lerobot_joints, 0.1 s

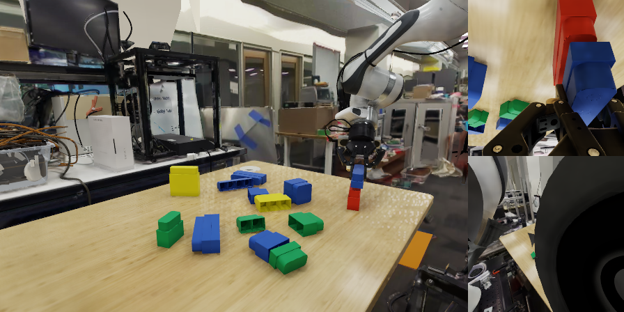R joints -56 59 29 -83 -6 103 -147, 499 -242 86, -30 55 -78, -89 -46 2, 31. Camera 106 499 316, 79 -58 -21, -59 -81 -1
{"j1.pos": -56.0, "j2.pos": 59.4, "j3.pos": 29.4, "j4.pos": -83.0, "j5.pos": -6.4, "j6.pos": 103.3, "j7.pos": -146.9, "grip.pos": 36}

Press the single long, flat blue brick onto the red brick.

{"j1.pos": -55.2, "j2.pos": 61.1, "j3.pos": 29.2, "j4.pos": -81.0, "j5.pos": -6.5, "j6.pos": 103.3, "j7.pos": -146.9, "grip.pos": 0}
